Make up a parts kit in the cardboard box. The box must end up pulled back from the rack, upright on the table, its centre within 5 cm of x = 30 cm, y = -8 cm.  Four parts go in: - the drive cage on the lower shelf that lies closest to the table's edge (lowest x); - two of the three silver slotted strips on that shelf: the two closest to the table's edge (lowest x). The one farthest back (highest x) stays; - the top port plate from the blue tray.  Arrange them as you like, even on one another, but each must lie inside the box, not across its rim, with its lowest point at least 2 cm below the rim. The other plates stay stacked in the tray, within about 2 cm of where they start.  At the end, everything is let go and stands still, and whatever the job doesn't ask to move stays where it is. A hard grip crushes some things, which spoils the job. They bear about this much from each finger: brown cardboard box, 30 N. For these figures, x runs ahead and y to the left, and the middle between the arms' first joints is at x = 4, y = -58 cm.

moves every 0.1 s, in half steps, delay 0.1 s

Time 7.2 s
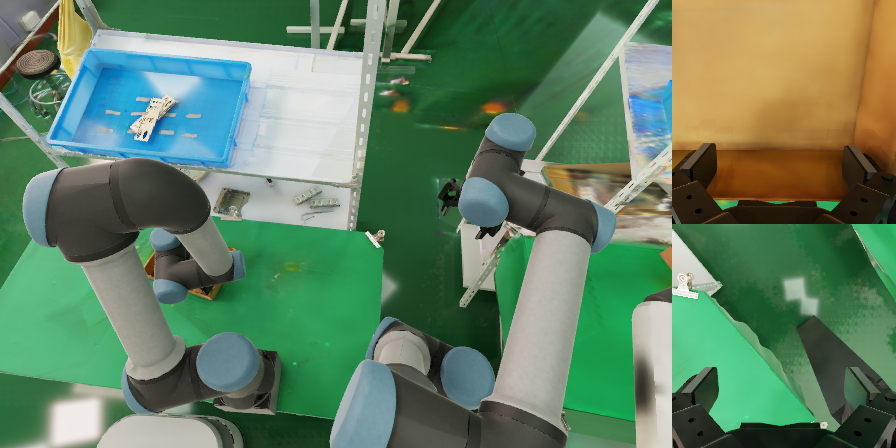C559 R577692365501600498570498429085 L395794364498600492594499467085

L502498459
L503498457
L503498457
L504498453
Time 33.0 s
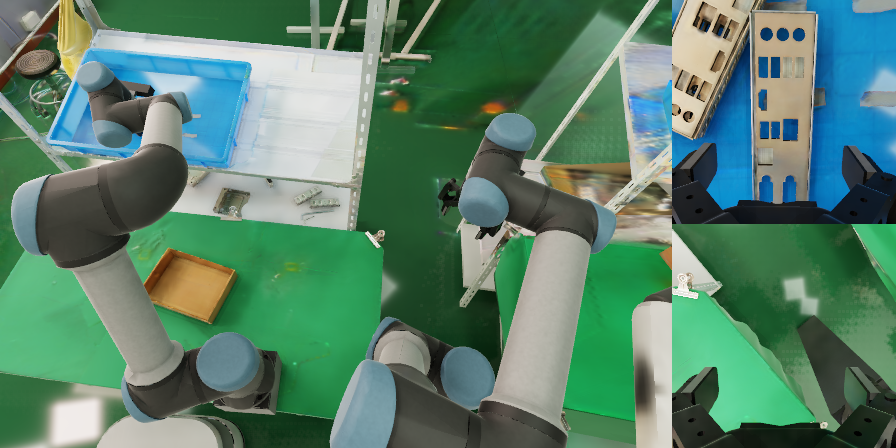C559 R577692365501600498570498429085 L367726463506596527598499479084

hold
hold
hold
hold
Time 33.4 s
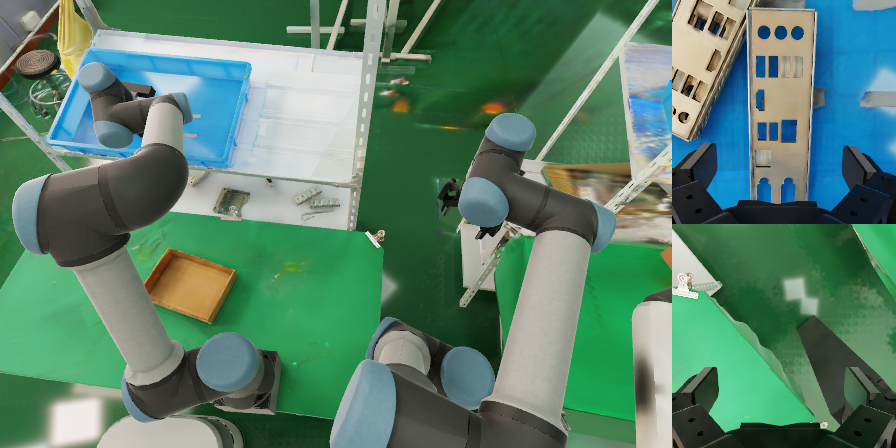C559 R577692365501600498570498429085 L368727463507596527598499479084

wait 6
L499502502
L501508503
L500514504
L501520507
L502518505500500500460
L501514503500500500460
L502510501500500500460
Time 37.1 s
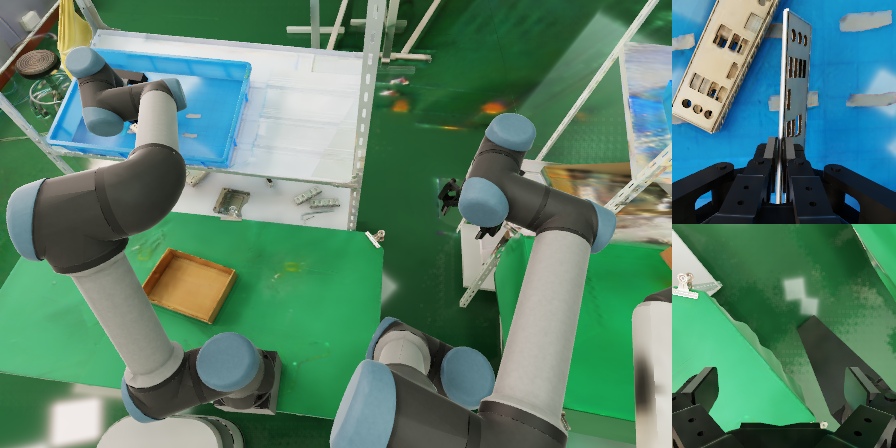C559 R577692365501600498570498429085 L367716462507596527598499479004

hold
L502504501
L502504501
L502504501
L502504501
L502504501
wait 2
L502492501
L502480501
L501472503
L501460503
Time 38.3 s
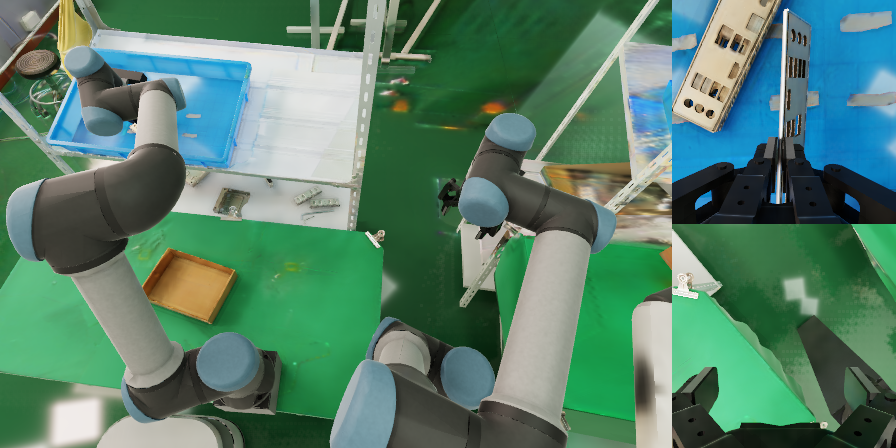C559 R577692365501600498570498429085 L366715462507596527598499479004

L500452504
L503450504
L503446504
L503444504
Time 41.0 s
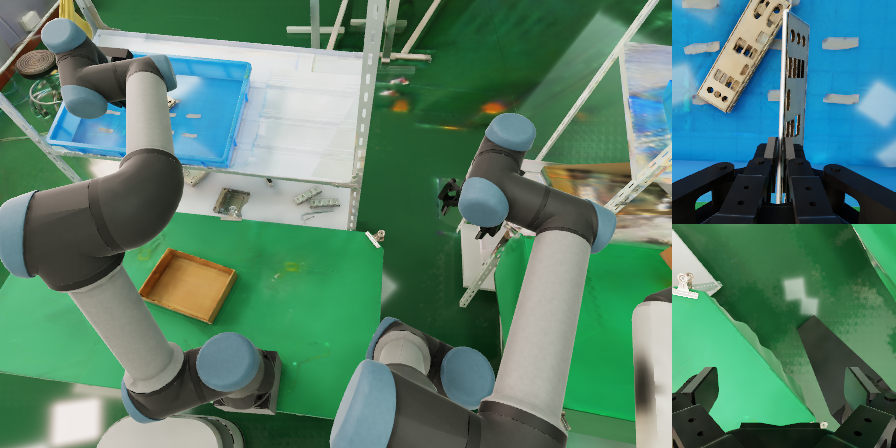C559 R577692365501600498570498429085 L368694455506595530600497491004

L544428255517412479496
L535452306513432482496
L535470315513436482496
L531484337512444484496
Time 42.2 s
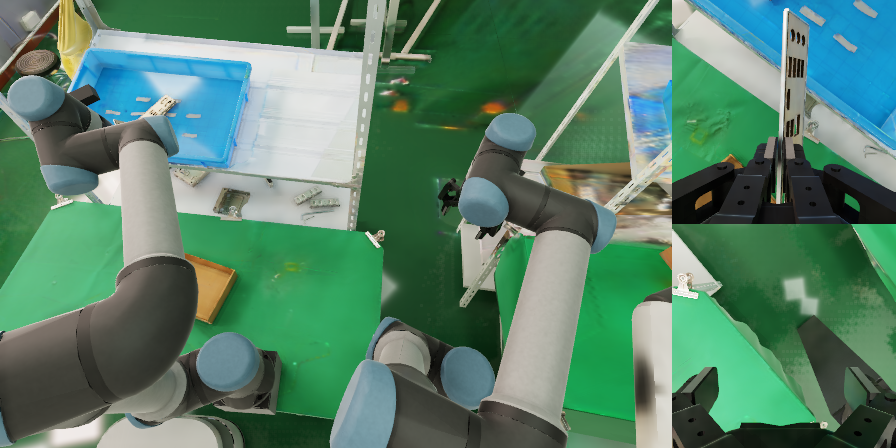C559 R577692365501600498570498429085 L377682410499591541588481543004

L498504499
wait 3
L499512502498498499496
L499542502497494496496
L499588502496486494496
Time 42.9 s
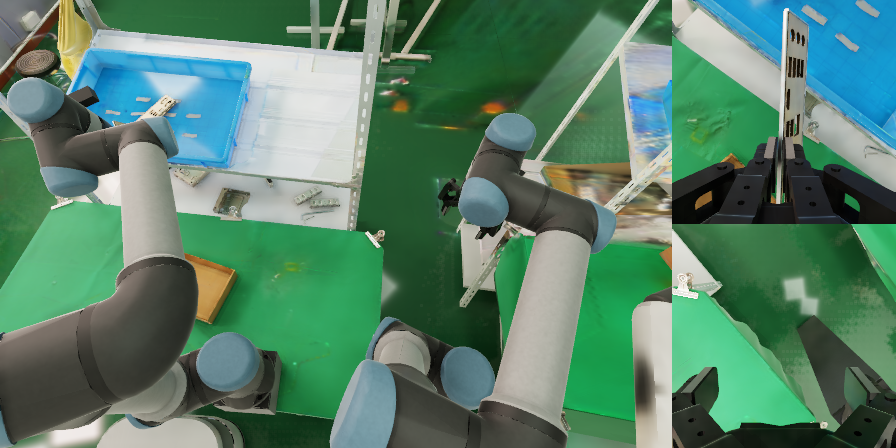C559 R577692365501600498570498429085 L377683409499591541588481544004

L499642497494476488496
L502694487493466486496
L509738471491458482496
L517770446490450480496
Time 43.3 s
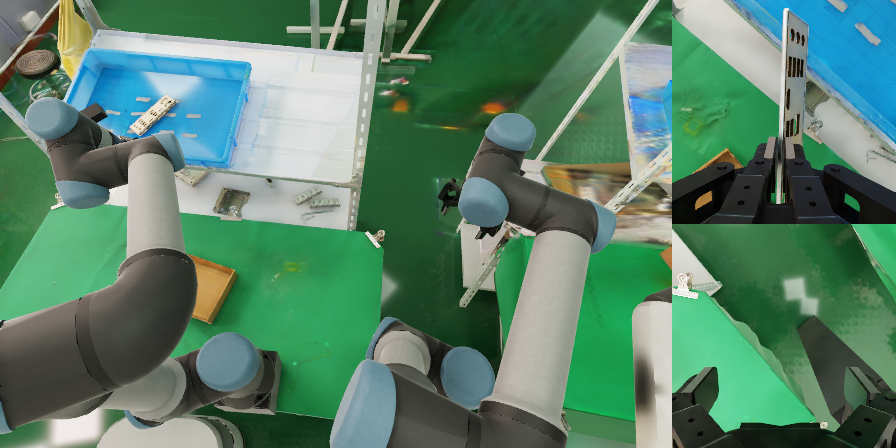C559 R577692365501600498570498429085 L377694409500592540584479550004

L517716450491460482496
L526724426491458482496
L537726400489454481496
L548736372487448481496
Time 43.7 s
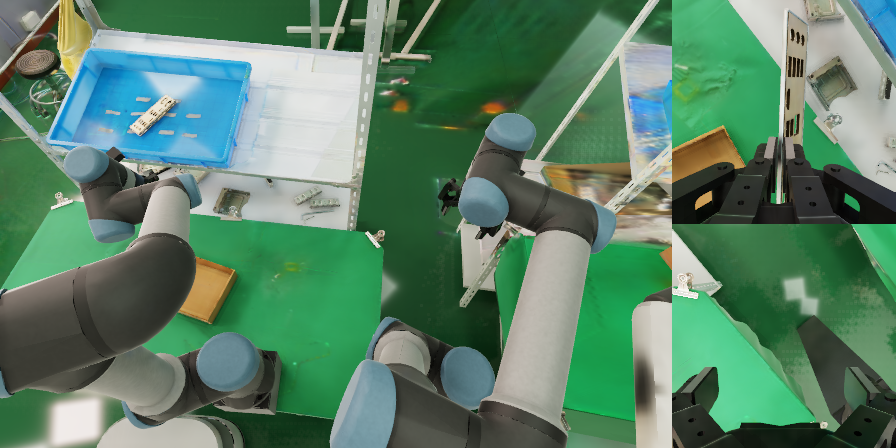C559 R577692365501600498570498429085 L379727403500593536570474567004

L541684391490458484496
L548674372490458484496
L553656361490458484496
L556644350490456484496
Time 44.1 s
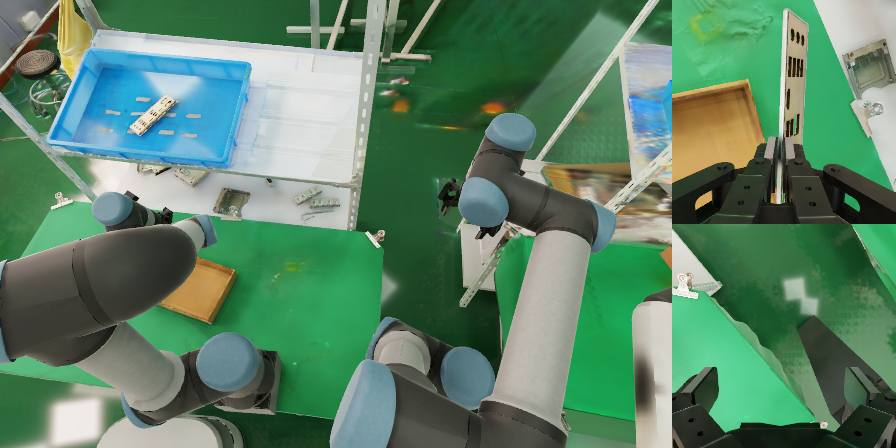C559 R577692365501600498570498429085 L384751389500595532553473580004

L557626348491458487496
L550598362492464489496
L539568395493472492496
L526542431495482496496
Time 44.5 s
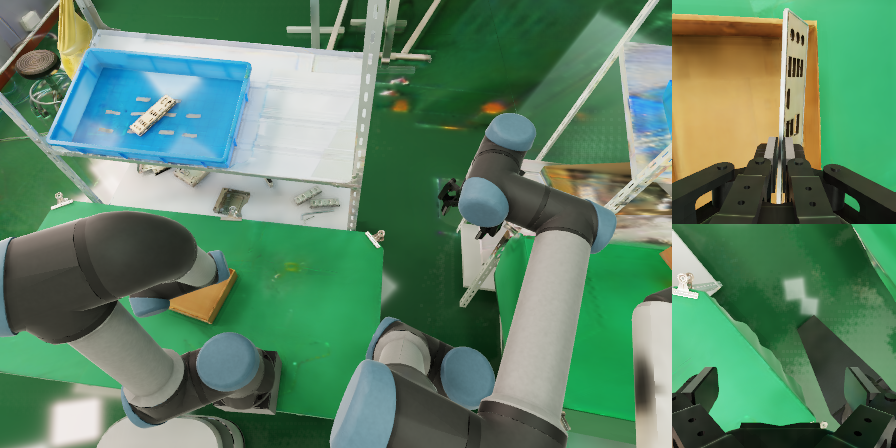C559 R577692365501600498570498429085 L390767371501596528537473589004

L516524461497490496496
L509512480
L504506491
L502504496
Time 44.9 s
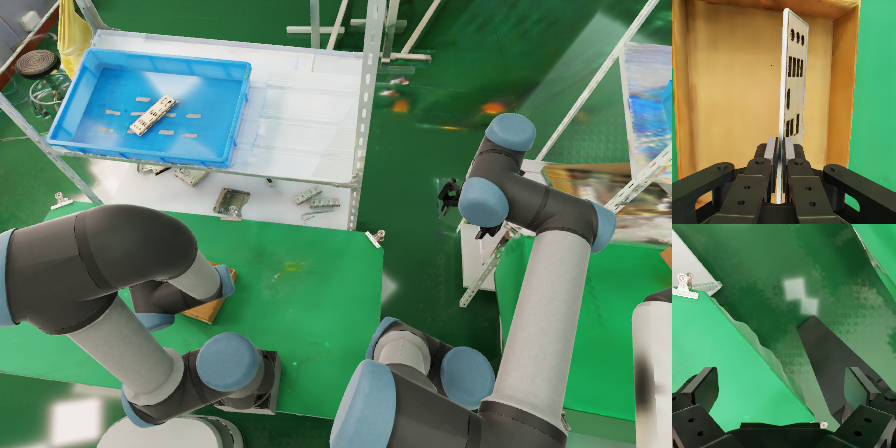C559 R577692365501600498570498429085 L392771365501596527531474591004

hold
hold
hold
hold
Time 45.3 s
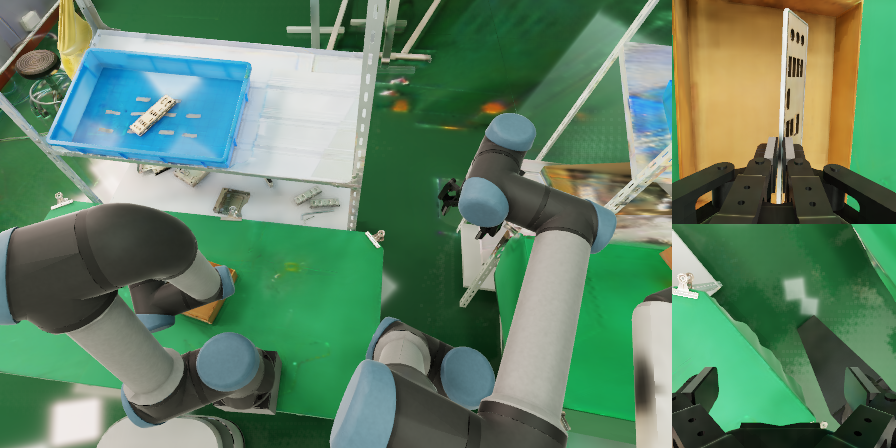C559 R577692365501600498570498429085 L393771364501596527531474591004

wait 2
L501510503
L500522504504500500496
L499530506
L500538504507498499496
L501542503507498499496
L502542501507498499496
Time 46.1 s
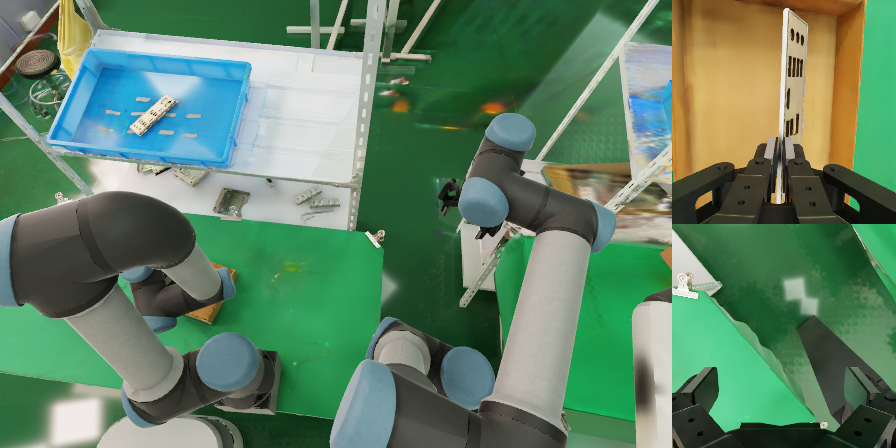C559 R577692365501600498570498429085 L392775365501596529531472591004

L503544499508498497496
L502546496508498497496
L502544496508500497496
L503546495505500498496
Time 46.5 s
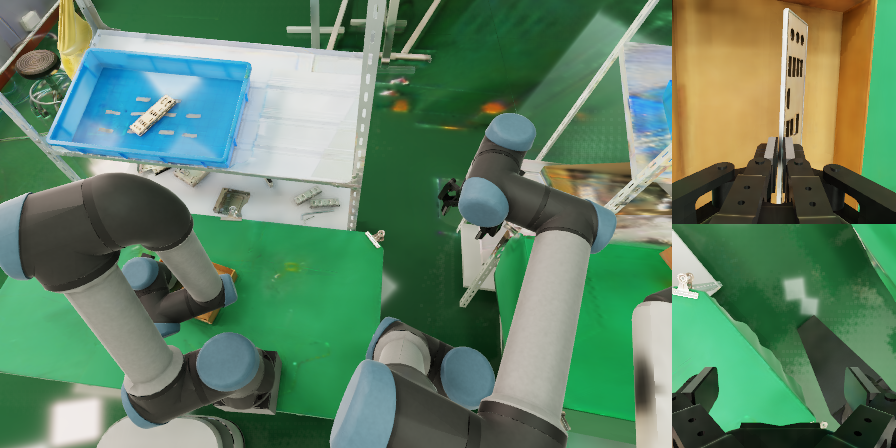C559 R577692365501600498570498429085 L393779365502595531530470590004

L503546495505500498496
L503544493
L503540495
L502536496
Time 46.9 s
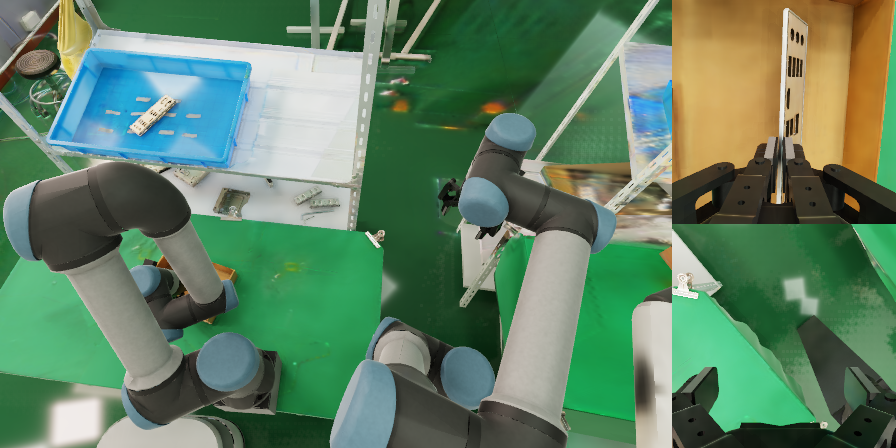C559 R577692365501600498570498429085 L393785365502594534530467590004

L501526498
L500518500
L500510500502500501526
L500506500502500501526
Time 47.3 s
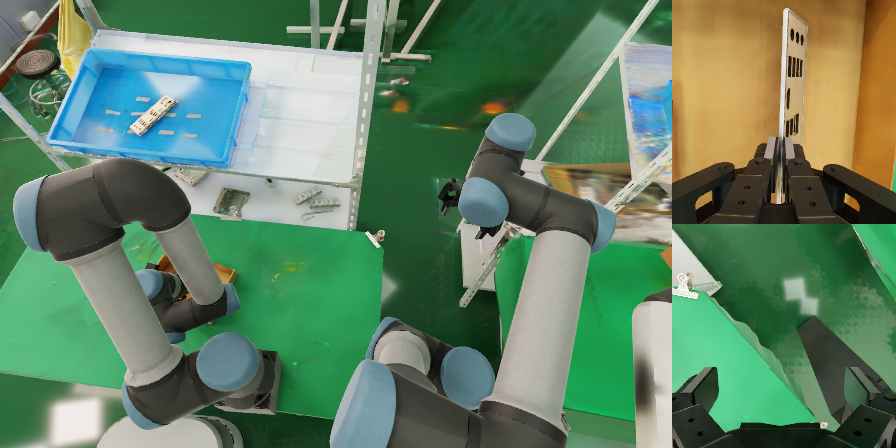C559 R577692365501600498570498429085 L393789364503594534529467590004

L499504502502500501526
L500502500500500500526
L500490500500500500514
L500476500
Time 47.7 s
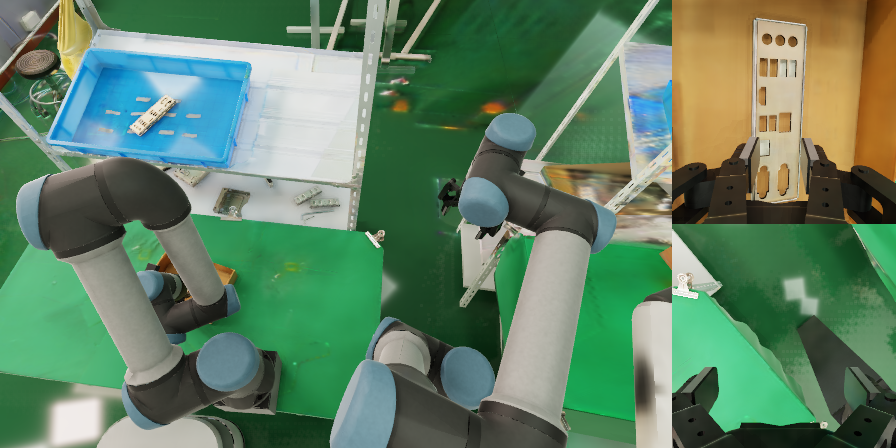C559 R577692365501600498570498429085 L393789364502594535530466589029

L500468500
L502460501
L502456501
L502456501500498500500
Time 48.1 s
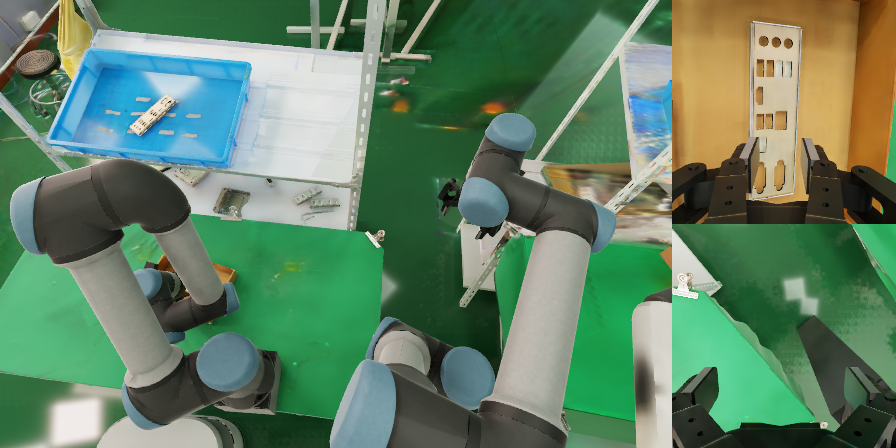C559 R577692365501600498570498429085 L393786364502594535530466589029

L503454504500496500514
L504452506500494500514
L505454509500492500514
L504454511500492500526
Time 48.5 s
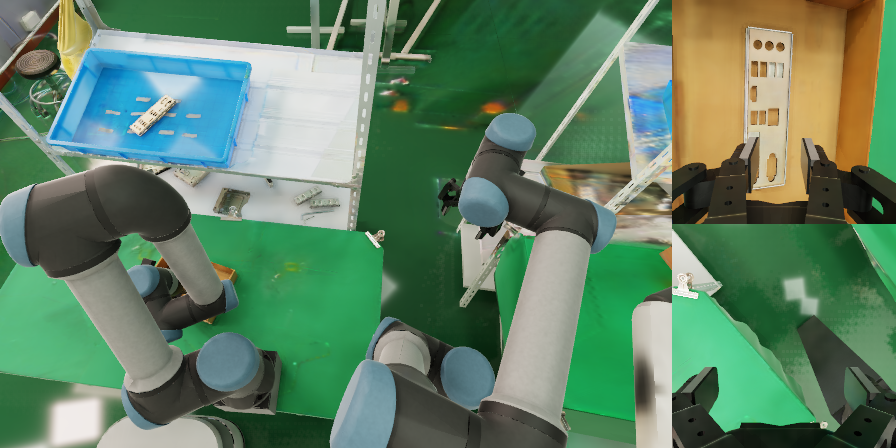C559 R577692365501600498570498429085 L393781365502594535528466590036

L506454512500490500514
L506456512500490500513
L506466507500492500513
L505476504
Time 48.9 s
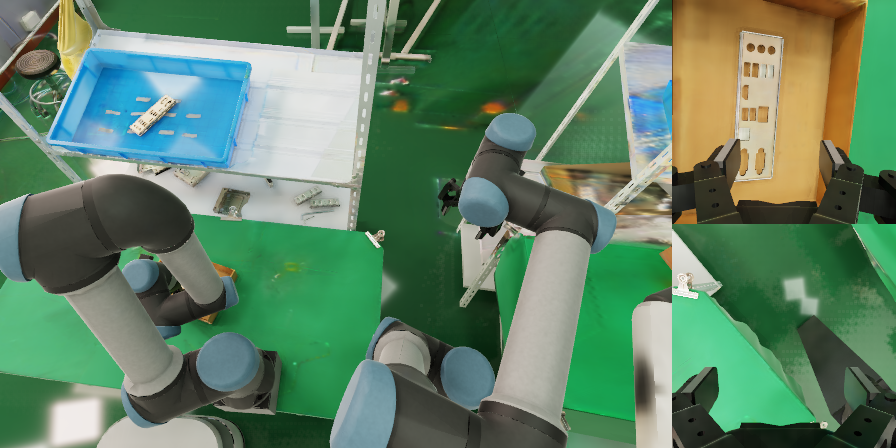C559 R577692365501600498570498429085 L393776366501594535524466591055

L504486502
L502492501
L502496501
hold
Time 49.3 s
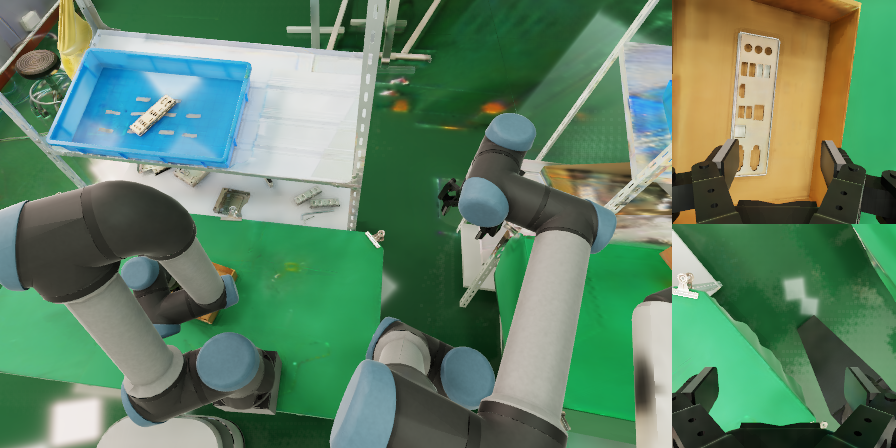C559 R577692365501600498570498429085 L394774366500594535523466591056

hold
hold
hold
hold
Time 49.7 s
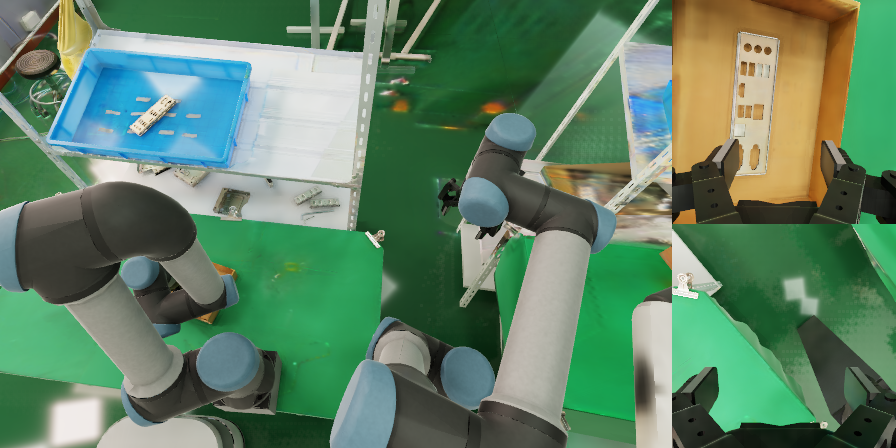C559 R577692365501600498570498429085 L394773367500594535523466591056

hold
L502500510501500498500
L507502541504498495500
L518506588509496491500
L533510644514492485500
L558518700519490478500
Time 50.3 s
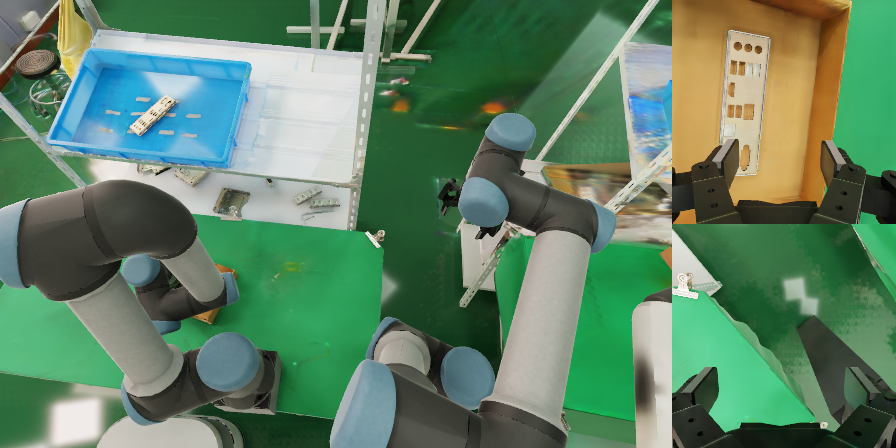C559 R577692365501600498570498429085 L395774371501593536522464591056

L588526748523486471500
L578522703518490475500
L609530727519488469500
L643540743520488463500
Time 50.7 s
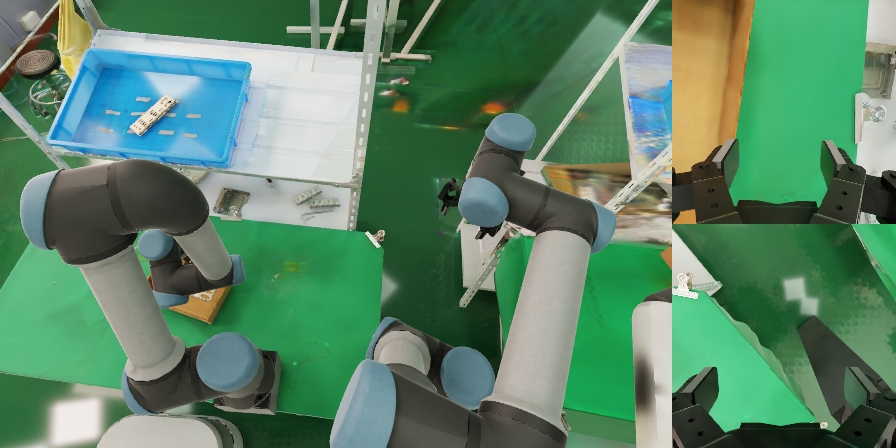C559 R577692365501600498570498429085 L403776396508589544513455588056

L624534696516490470500
L663546715515490463500
L628536654511494472500
L671548672511494463500
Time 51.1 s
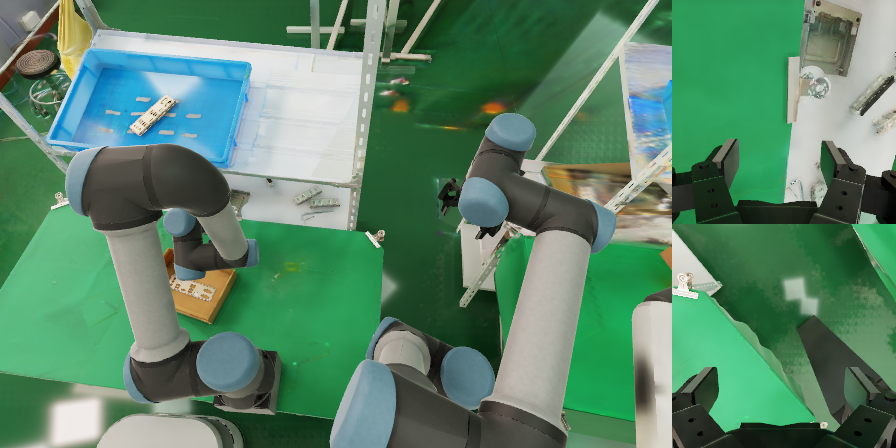C559 R577692365501600498570498429085 L418780422518584551503448585056

L713560681510494456500
L679550645509496462500
L716562647507496457500
L739568631504498453500
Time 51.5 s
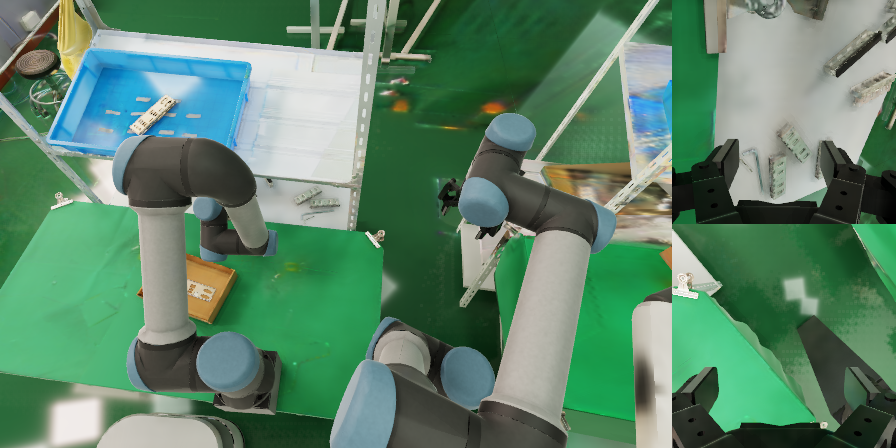C559 R577692365501600498570498429085 L439786442529578555492445583056

L694556599503500461500
L711562587499500460500
L712564570497502459500
L711566558495502460500
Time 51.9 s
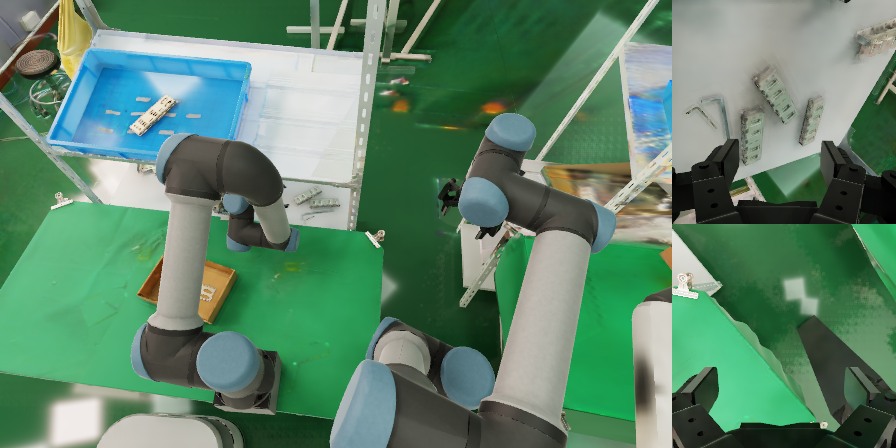C559 R577692365501600498570498429085 L465793456542571556482446582056

L694562544495504464500
L651550527496504471500
L601534515496502480500
L558522508497502488500
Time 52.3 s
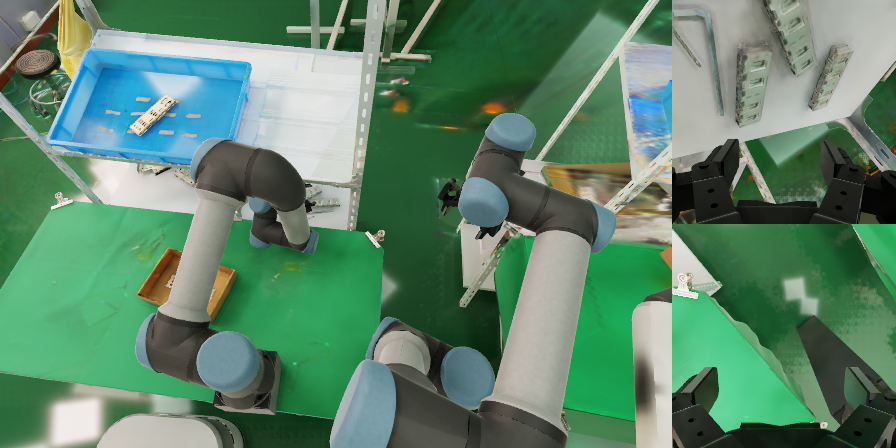C559 R577692365501600498570498429085 L488800462552565555475450583056

L530512503498500495500
L515508501
L506506501
L503504499
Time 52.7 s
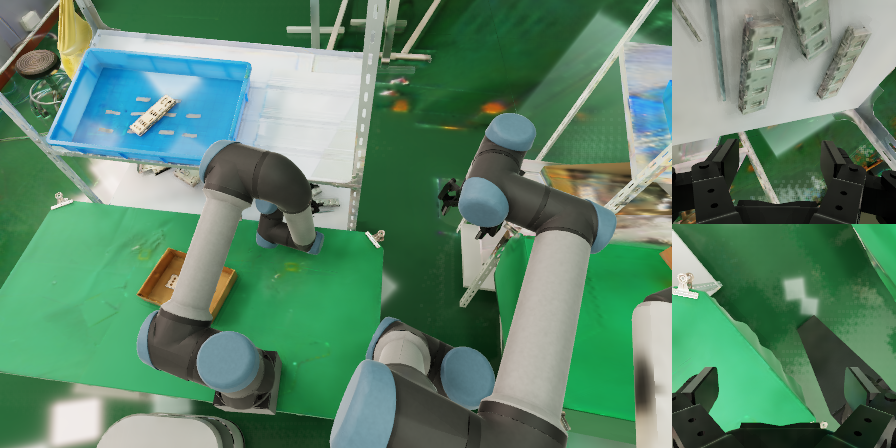C559 R577692365501600498570498429085 L493801462555564554474452584056

hold
hold
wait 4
L499510506496502500494
L499522511490506502494
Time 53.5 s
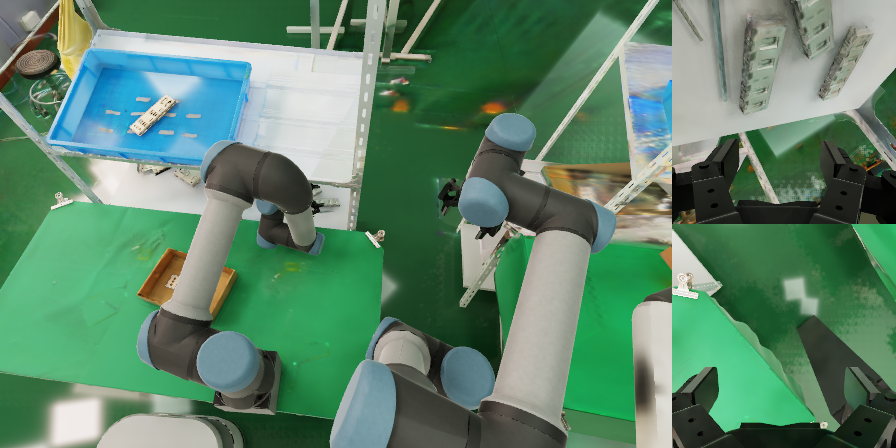C559 R577692365501600498570498429085 L493802462555564554474452584056

L499532515487508505494
L498538519482510505490
L497542521481510507495
L497542521480510506500
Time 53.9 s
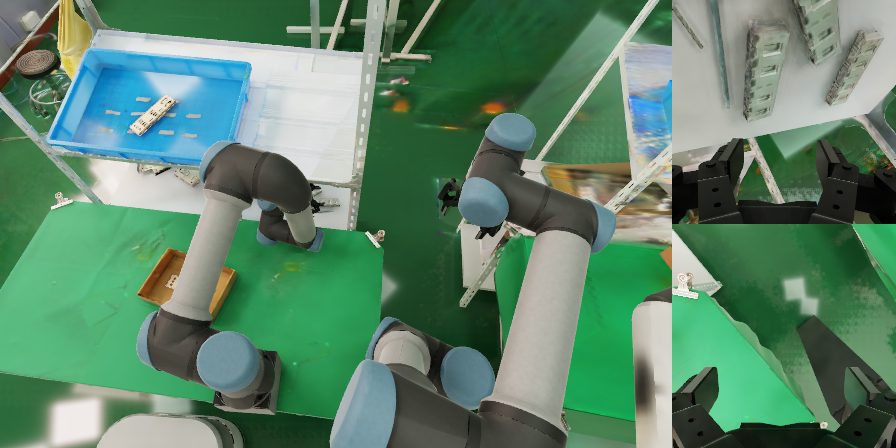C559 R577692365501600498570498429085 L494805464555567549477456587050

L495544520477510507500
L493544519475512506500
L493544519475512506500
L491546518471512506500
